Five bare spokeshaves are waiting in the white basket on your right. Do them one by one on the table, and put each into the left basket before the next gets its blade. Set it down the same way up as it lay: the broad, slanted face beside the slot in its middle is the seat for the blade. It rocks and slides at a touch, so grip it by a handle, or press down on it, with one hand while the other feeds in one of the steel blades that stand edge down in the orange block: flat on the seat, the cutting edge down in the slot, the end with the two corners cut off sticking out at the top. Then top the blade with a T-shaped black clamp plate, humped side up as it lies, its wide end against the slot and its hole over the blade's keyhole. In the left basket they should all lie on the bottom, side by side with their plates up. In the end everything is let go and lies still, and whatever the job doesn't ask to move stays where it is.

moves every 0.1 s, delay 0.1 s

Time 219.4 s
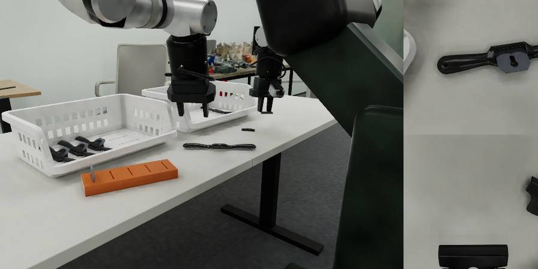C517 R555564522495600498402494479022e608494482 L494549445507592537598500480052e460482366

R487503492498489502500e495502503
R483503490498486503500e494502504
R479503487497483504500e493503505
R477504484497480505500e492503506
R474504482497478506500e490503506
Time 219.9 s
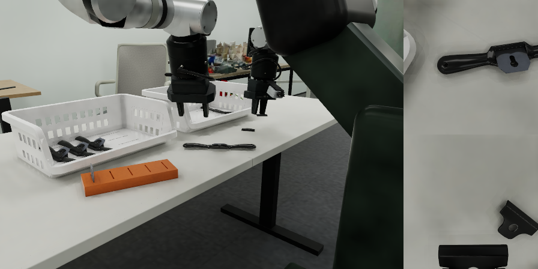C517 R547566517491599492411488456022e605495484 L494549445507592537598500480052e460482366

R473503480496476506500e489503507
R471503478496474507500e488503508
R470502476497472508500e488503508
R472502474497470509500e487503508
R472501473497469510500e487502508
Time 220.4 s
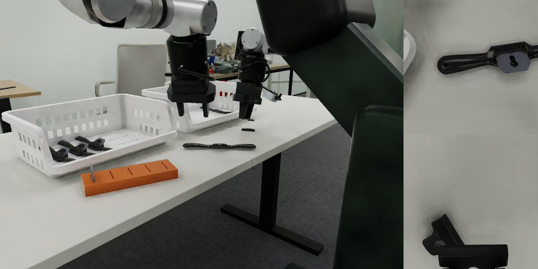C517 R533567505485597480444475421022e600496487 L494549445507592537598500480052e460482366

R474501472497469510500e486502509
R475500471498468510500e485502509
R477500471498467511500e485502509
R478499471498467512500e484501509
R481499472499468512500e485501509
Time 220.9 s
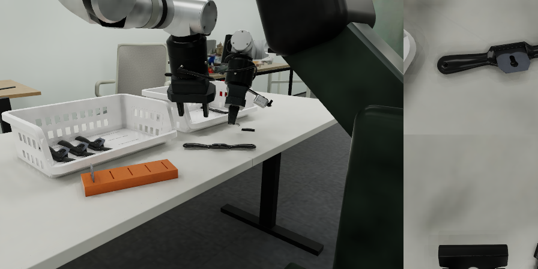C517 R521567490483592466504466406022e593497491 L494549445507592537598500480052e460482366

R483499472499468512500e485500509
R485499473499469512500e484500509
R487499475499470512500e484500508
R490499477499471511500e485499508
R492499478499472511500e485499507
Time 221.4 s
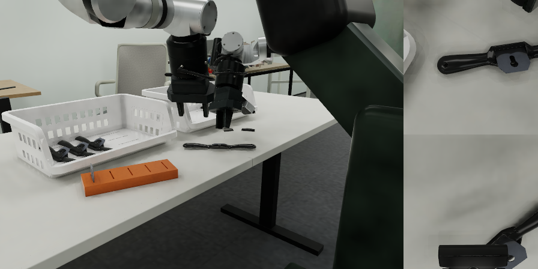C517 R514567475487587453566473430022e585497496 L494549445507592537598500480052e460482366

R493499479499473511500e486499507
R495500481498475511500e487498507
R496500484498477510500e488498506
R498501487499479509500e489498506
R498500487500481509500e490498505
